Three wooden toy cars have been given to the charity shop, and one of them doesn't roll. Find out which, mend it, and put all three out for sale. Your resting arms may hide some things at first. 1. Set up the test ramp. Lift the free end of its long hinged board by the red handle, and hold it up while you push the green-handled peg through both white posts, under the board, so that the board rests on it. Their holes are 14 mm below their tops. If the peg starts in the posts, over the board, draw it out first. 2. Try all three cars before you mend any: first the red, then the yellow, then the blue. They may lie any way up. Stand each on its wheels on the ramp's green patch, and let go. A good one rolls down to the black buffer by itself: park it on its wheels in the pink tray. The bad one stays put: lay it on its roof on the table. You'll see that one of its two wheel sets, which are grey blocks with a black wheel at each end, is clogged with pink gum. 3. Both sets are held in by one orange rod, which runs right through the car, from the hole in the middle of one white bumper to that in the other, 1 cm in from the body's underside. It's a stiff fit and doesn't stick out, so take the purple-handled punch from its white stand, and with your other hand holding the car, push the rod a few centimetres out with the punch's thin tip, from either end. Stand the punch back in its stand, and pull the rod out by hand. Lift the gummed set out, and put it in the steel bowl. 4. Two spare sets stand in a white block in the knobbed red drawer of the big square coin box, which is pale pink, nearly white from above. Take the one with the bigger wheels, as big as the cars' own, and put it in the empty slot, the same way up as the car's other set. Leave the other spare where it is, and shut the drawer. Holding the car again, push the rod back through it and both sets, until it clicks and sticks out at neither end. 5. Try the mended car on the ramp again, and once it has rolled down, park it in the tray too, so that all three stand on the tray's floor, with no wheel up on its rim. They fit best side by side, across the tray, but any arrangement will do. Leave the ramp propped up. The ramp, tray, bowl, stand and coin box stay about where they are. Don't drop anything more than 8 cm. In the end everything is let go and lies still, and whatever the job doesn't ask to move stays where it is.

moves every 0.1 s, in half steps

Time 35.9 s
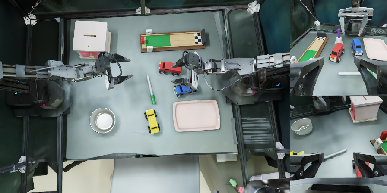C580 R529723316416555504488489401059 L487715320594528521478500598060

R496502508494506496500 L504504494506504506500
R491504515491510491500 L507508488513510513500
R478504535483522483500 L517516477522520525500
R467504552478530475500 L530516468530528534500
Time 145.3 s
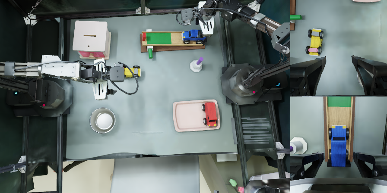C580 R563735372487599498508499400057 L470715302542591502493501600051

hold
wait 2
R498512500
R496524500
R492540498
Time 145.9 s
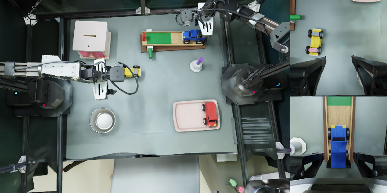C580 R563737372488599498507499400057 L470715302542591502493501600051

R492552498
R492544498
R492532498
R492516496
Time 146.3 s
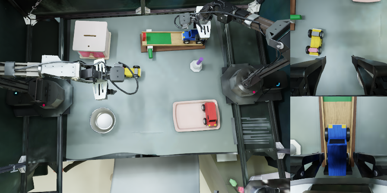C580 R562744372488599498506499400057 L470715302542591502493501600051

R494506494
R494502494
R494500496
R496500496
R494500496
R494500496
R496500496
R496500496
R496500496
R496500496
R496500496
R494500496
R496500496
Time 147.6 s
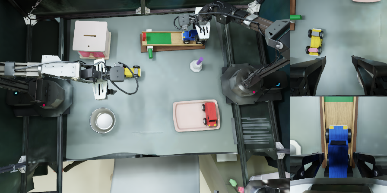C580 R562745372488599498507499400057 L470715302542591502493501600051

hold
hold
hold
R500500502500500500460
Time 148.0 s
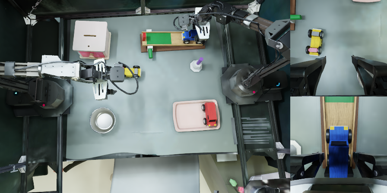C580 R562745372488599498508499400051 L470715302542591502493501600051

R500500502500500500460
R500500500500500500460
R500498500500500500465
R500498500500500500465
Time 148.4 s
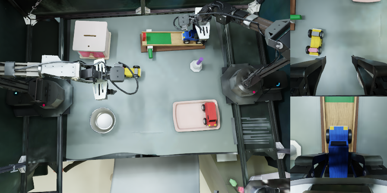C580 R562745372488599498508499400036 L470715302542591502493501600051

R500500500500500500465
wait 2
R502482500
R502464502
R498426494504496500490
R493394490508494502490
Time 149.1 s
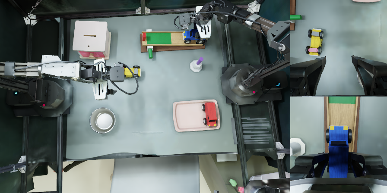C580 R562739370489599497509498400036 L470715302542591502493501600051

R475392456514478507490
R457404421519464511490
R449422393519452515490
R452436377517448515490
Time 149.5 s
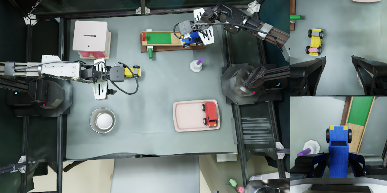C580 R555724356483598503531508405036 L470715302542591502493501600051

R464452371515446513490
R470462368513442511490
R478474364511440509490
R485484363510440507490
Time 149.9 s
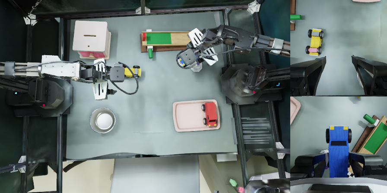C580 R550718332476597503561517423036 L470715302542591502493501600051

R495498361506438502490
R503508364506438498490
R512522369506438492490
R520530371507440490490
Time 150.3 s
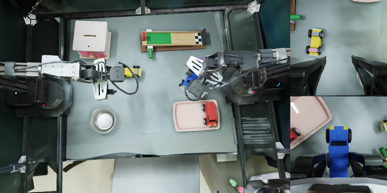C580 R551720307478598497586518452036 L470715302542591502493501600051

R528540375507440486490
R532550380507442482490
R539558384511442479490
R543562388513444477490
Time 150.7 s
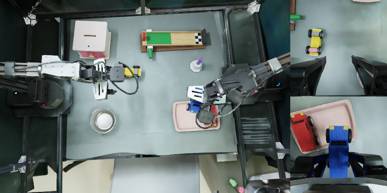C580 R558729285491599496599509487036 L470715302542591502493501600051

R540568408511454481490
R533568428511464485490
R516554463507480490490
R507542486502492496490
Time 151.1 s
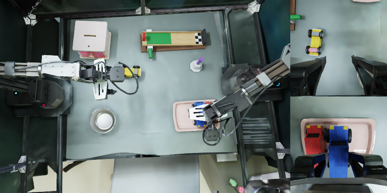C580 R563740274500600500600500507036 L470715302542591502493501600051

R500524500
R498510502
R498504502
hold
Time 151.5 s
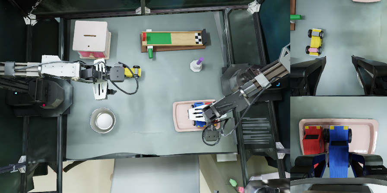C580 R563742273500600500600500508036 L470715302542591502493501600051

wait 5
R500512502498500498490
R502524500496500496490
R502532502
R500534504
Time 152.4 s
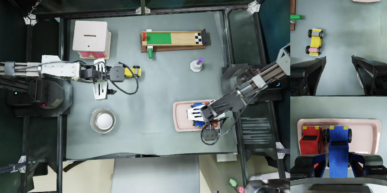C580 R564746274502600498600498508036 L470715302542591502493501600051

R500528504
R500524504
R498514502
R500506502
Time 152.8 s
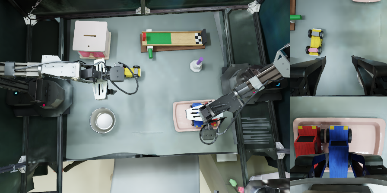C580 R563749274502600498600498508036 L470715302542591502493501600051

hold
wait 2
R500502502500500500514 L505508512502502506500
R500502502500500500510 L511520523503506514500
R500502502500500500509 L525542554504508530500
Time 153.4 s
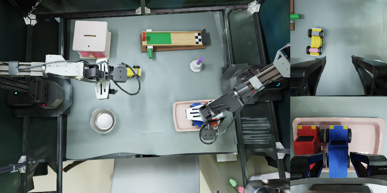C580 R563750274502600498600499508045 L472718304536593502497499600051

L535562580505506542500
R502486500 L542574597501506548500
R500470502 L542578601497508548500
R497436510502504502500 L535574586496506538500
